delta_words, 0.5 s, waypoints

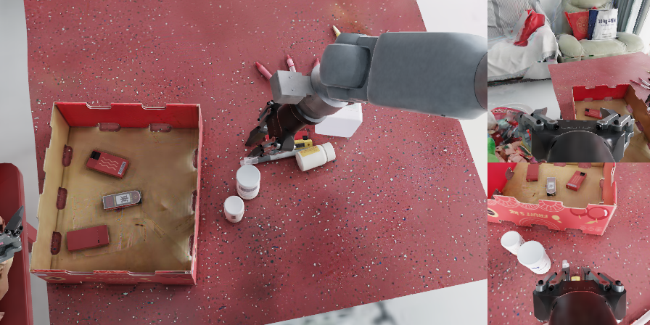R 12 1020 418, -50 86 -7, -13 0 99, 23. L -353 799 247, 8 57 82, 100 -1 -9, 101. Camera 1035, 0 93 36, 100 0 0

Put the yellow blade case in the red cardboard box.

R right 23 away 4 tipaway 0 close 4
